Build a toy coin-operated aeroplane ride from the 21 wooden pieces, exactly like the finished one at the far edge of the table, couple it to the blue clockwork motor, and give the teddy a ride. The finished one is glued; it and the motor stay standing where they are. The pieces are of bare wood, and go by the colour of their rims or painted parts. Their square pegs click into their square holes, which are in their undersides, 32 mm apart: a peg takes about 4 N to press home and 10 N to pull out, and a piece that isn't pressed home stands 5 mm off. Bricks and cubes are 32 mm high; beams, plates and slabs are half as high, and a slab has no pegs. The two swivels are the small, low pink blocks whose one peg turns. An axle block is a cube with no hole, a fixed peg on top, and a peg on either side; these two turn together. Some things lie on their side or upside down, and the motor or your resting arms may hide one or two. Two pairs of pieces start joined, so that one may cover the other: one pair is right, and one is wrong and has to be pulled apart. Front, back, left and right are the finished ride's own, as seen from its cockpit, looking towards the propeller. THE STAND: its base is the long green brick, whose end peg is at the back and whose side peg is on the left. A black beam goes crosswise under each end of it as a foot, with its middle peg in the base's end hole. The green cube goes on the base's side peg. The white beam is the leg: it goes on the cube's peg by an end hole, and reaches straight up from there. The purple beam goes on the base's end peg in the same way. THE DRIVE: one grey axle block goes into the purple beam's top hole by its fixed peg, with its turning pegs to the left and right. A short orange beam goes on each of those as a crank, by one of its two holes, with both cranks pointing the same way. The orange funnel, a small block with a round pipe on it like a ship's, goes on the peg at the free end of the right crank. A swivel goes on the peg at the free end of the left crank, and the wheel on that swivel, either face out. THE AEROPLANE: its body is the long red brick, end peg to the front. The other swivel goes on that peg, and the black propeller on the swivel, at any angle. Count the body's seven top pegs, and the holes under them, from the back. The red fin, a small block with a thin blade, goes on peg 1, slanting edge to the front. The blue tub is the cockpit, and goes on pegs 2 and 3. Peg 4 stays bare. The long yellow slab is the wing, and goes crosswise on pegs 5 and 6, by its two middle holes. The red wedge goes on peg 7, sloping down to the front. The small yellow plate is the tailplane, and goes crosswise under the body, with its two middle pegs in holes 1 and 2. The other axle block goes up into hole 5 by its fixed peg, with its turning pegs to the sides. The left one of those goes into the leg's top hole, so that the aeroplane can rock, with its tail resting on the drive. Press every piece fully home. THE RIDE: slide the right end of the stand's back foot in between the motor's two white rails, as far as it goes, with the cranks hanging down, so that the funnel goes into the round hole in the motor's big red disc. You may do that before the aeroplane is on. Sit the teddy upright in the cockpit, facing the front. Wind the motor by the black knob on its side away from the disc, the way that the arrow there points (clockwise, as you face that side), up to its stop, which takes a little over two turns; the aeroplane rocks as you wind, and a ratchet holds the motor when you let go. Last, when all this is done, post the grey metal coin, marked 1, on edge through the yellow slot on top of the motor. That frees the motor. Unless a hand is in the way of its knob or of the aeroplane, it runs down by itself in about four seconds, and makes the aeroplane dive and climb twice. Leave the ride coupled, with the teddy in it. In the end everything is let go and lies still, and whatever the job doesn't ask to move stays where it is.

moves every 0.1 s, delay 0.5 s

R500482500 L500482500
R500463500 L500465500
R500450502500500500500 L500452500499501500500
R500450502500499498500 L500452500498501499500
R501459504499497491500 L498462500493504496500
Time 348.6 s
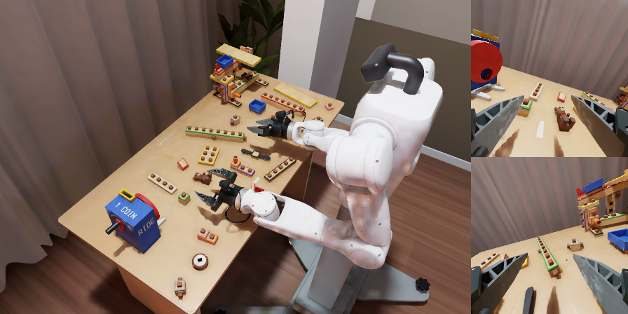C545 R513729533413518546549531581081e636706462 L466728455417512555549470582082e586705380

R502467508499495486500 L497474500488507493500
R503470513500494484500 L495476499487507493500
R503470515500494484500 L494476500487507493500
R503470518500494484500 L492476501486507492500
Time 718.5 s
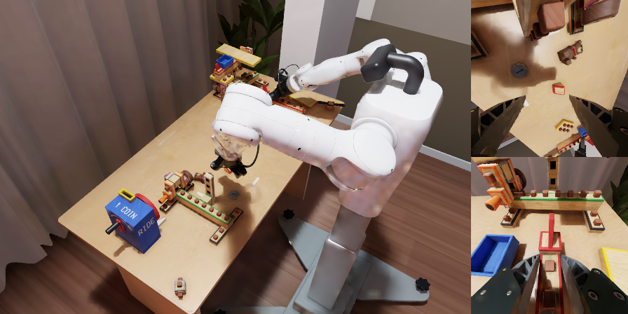C545 R535749606439570539557504582031e628659542 L493730473499592538437470571075e500610398

R501502499
R501502500
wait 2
R501502499
R501502499
R501502499
R501502499
hold
R501490500
R500478500
R497464490501495502490
R493454481501490503490
R492463465501487502490
R491473455502487502490
R490486446501486501490
R491492445500486501490
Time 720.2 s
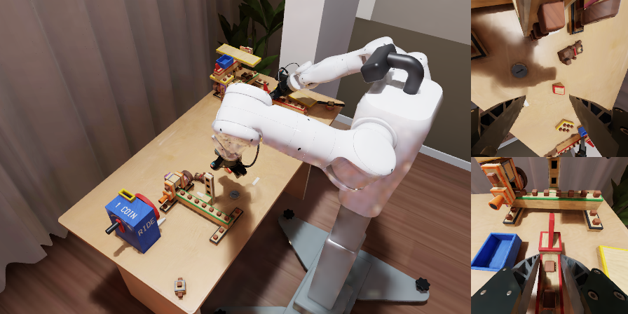C545 R536746604441571537555503583031e630657542 L493730473499592538437470571075e500610398

R491494445500486501490
R491495444501485501490
R491497444501485501490e507504497
R491499444500486501490e505506497
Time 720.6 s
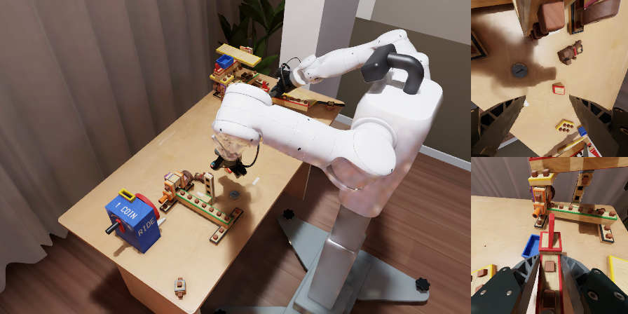C545 R533735588434570527540502592031e639651542 L493730473499592538437470571075e500610398

R492504451499488501490
R493507458499489501490
R494510471500492501490
R495513479500493501490
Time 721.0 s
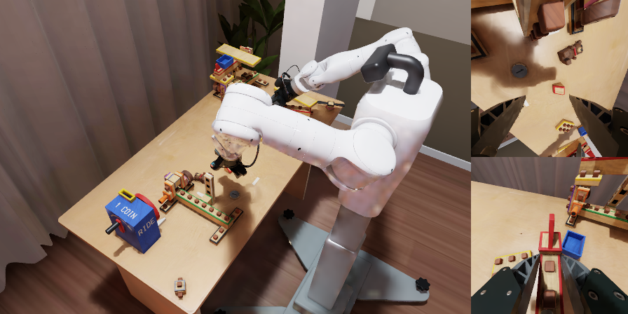C545 R530734566430571514520500598031e642649542 L493730473499592538437470571075e500610398

R497507490500496501490
R498501497
R497497500
R497496501
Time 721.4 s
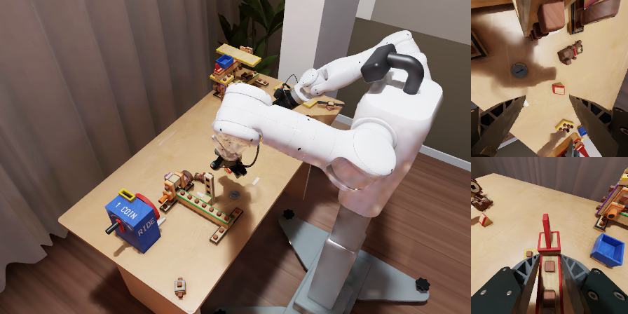C545 R528737548429571503504500600031e643652541 L493730473499592538437470571075e500610398

R497496501
R498496501
R498497501
R498498501
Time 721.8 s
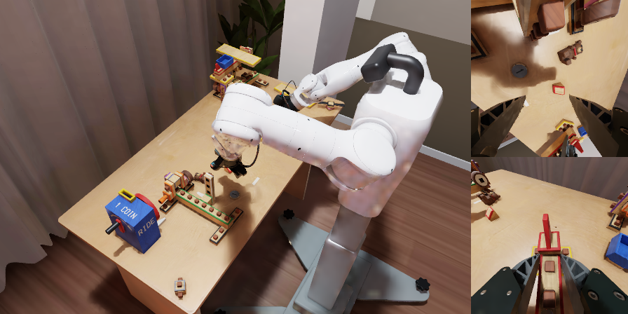C545 R528741544429571499499500600031e641653541 L493730473499592538437470571075e500610398

R499498501
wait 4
R499503501
R499506502
R500507501
R501507499
R501506498
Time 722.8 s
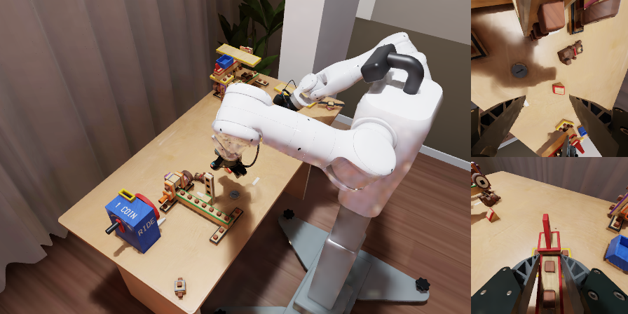C545 R527740544429570499499500600031e641653541 L493730473499592538437470571075e500610398

R501506498
R501506498
R501506498
R502506498
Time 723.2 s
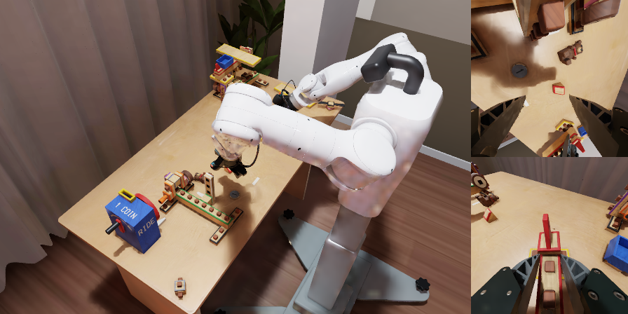C545 R526741545428570500499500600031e641654541 L493730473499592538437470571075e500610398

R502505498
R501505499
R501506499
R501507499
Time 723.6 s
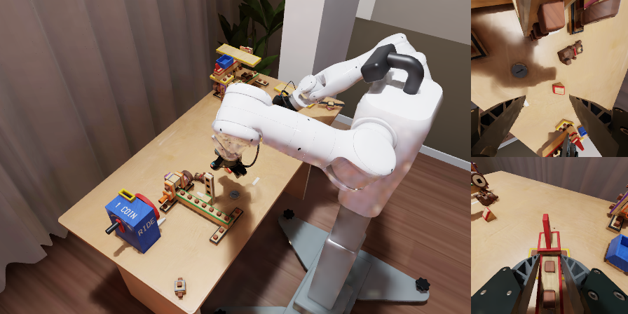C545 R526742545428570500499500600031e640654541 L493730473499592538437470571075e500610398

R502507498
R503507498
R504506498
R504506498
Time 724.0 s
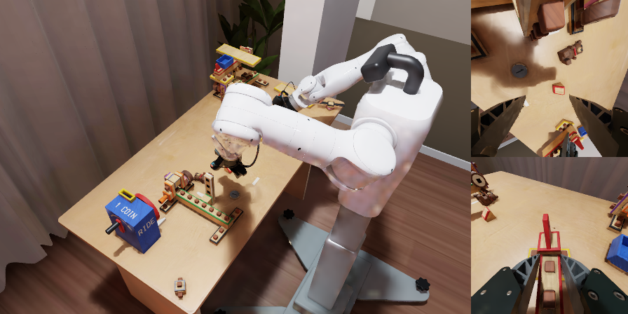C545 R526742545428569500499500600031e640655541 L493730473499592538437470571075e500610398

R504506498
R504506498
R504506498
R504505498
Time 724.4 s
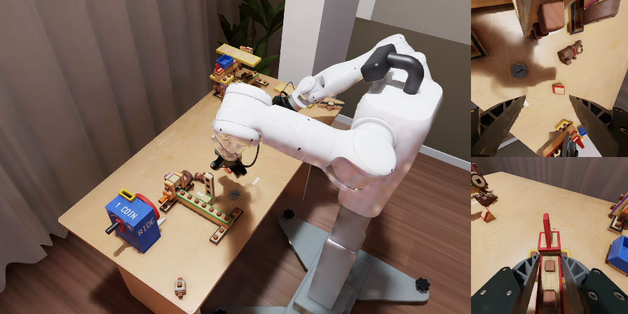C545 R525742545427569500499500600031e639655541 L493730473499592538437470571075e500610398

R504505498
R504505498
R504505498
R504505498
R504505498
R502501499
R500497500500500500490
R502497499
R505498498
R504498498
R502499499
hold
R499500500
hold
R499501501
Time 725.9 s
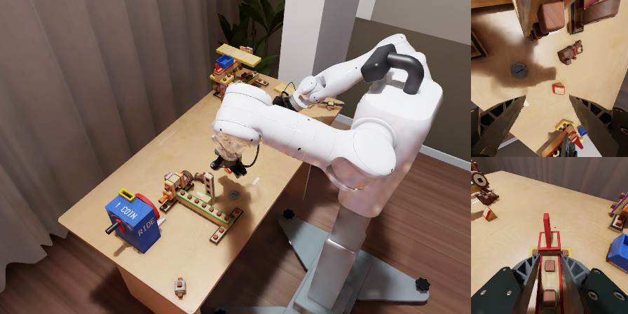C545 R527742544428569499499500600031e640654541 L493730473499592538437470571075e500610398

R499502501
R500503500
R501504500
R501503500
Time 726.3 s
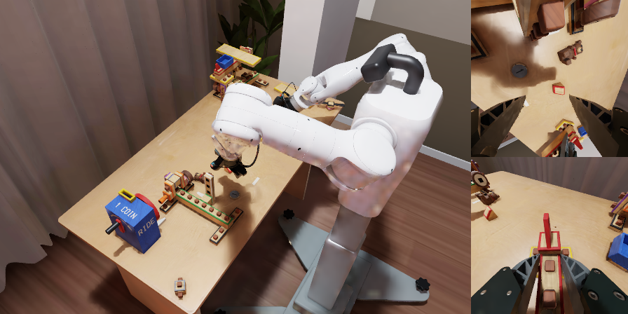C545 R527742544428569499499500600031e640654541 L493730473499592538437470571075e500610398

hold
R498499501
R498499501
R498499500
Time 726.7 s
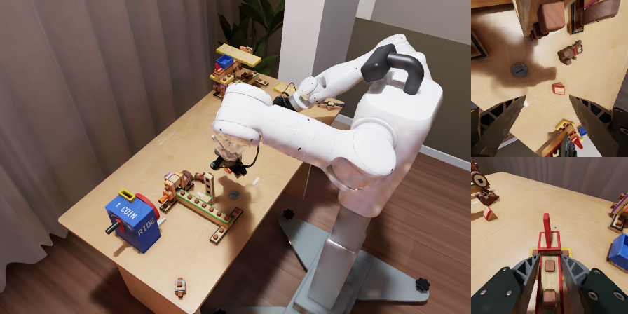C545 R527743544428569499499500600031e640655541 L493730473499592538437470571075e500610398

R499499500
hold
R500501500
R501503500
R501504500
R502506499
R502507499
R503508499
R504509499
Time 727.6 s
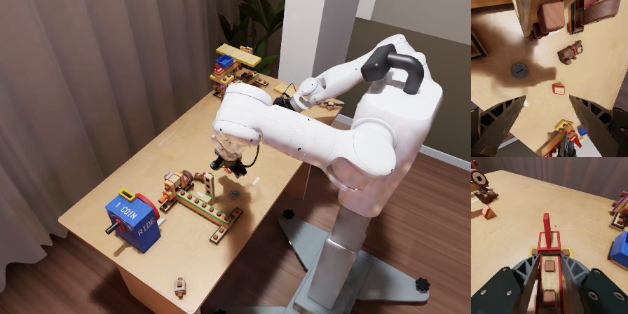C545 R527744544428569499499500600031e640655541 L493730473499592538437470571075e500610398

R505509499
R505508499
R505507498
R505507498
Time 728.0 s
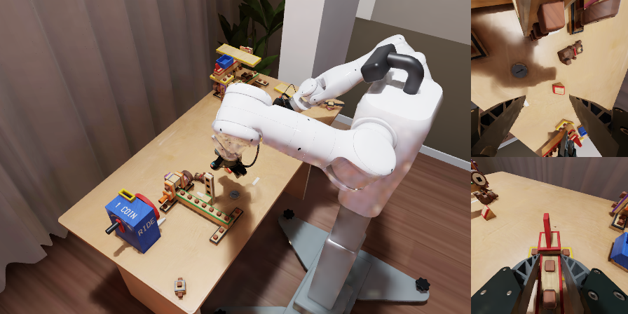C545 R526744545427568500499499600031e639655541 L493730473499592538437470571075e500610398

R505507499
R505507499
R505507498
R505507498
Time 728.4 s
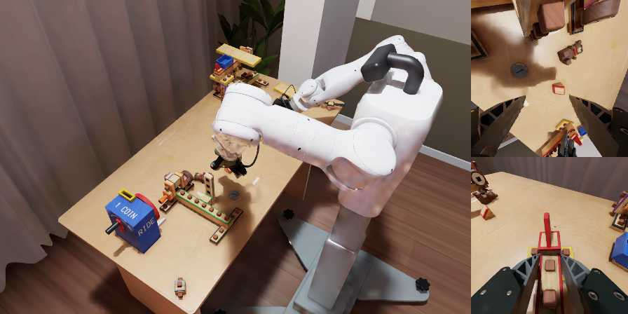C545 R526745545426568500499499600031e639656541 L493730473499592538437470571075e500610398

R505507499
R505507499
R505507498
R505507498
R505507499
R505507499
R505508498498501497490
R506509498496501496490
R506508498498500498490
R505507498501500500490
R506507498503500498490
R506507497503500496490
R505507498501500494490
R505507498498499494490
R505506498496499496490
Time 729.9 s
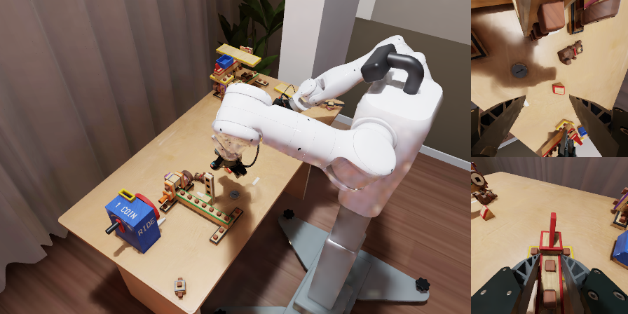C545 R526745545427568499500501600031e639656541 L493730473499592538437470571075e500610398

R506506498495500499490
R506507498498500500490
R506507498501500500490
R506507498
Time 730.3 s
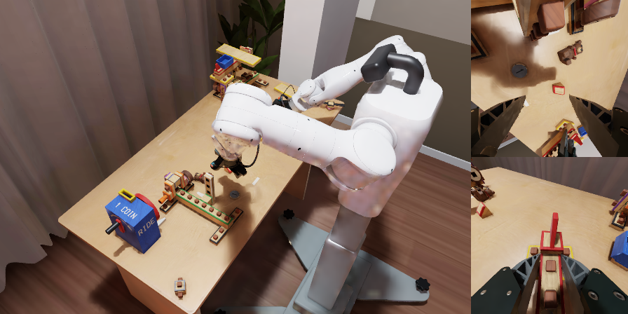C545 R526745545429570501500498600031e638656541 L493730473499592538437470571075e500610398

R506506498
R506506498
R506506498
R506507498
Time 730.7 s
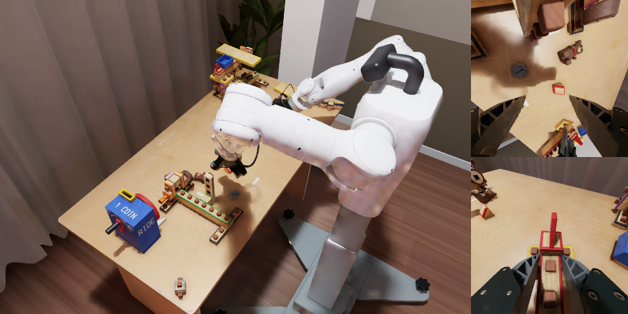C545 R526746545428570499499501600031e638656541 L493730473499592538437470571075e500610398

R505506498
R505506497
R505506498
R505506498
R505506498
R505506498
R505506498
R505506498
R506507498497500498490
R507508498495500498490
R506508498499501500490
R506508498503501502490
R507508497505500498490
R507508497505500494490
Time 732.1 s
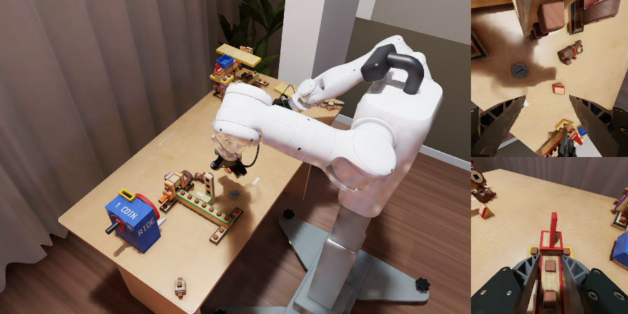C545 R526746545428569499499500600031e638656541 L493730473499592538437470571075e500610398

R506507497501500492490
R506507498497500491490
R506507498494500495490
R506506498492500499490
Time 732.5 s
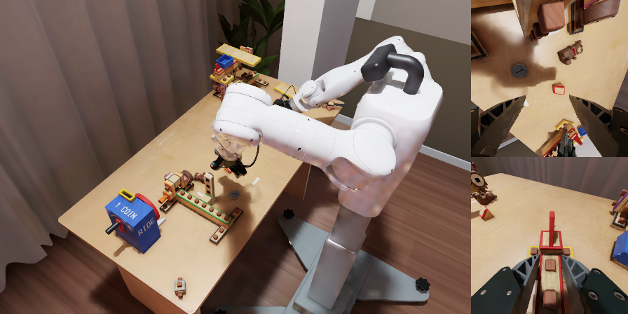C545 R526746545426567501500499600031e639656541 L493730473499592538437470571075e500610398

R506507498497500501490
R506507498502500501490
R506507497
R506507497
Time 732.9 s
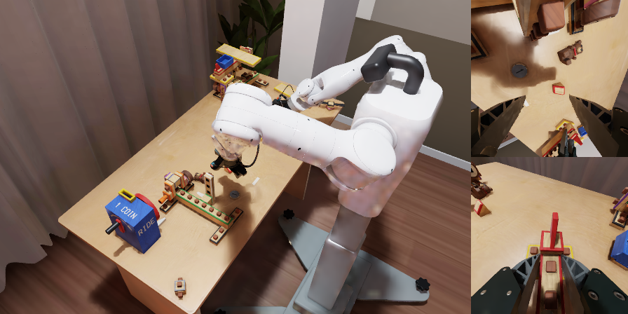C545 R526746545431572502500498600031e638656541 L493730473499592538437470571075e500610398

R506507497
R506507498
R506507498
R506507498
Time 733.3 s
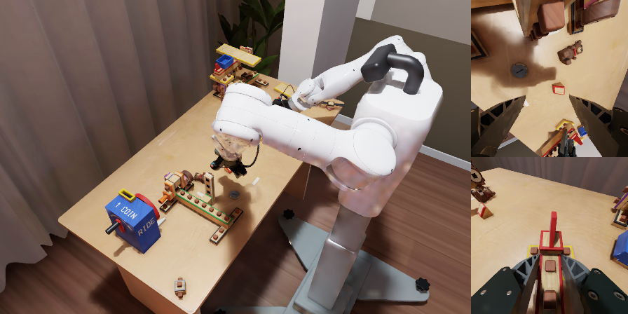C545 R526746545429570500500500600031e638656541 L493730473499592538437470571075e500610398

R506507498
R506506498
R506507498
R506507497
R506507497
R506507498
R506507498
R502501499500500502490
R498496500500500505490
R499496500499499506490
R499496500499499506490
R500497502500500504490
R500498501500500503490
R499498501500500502519
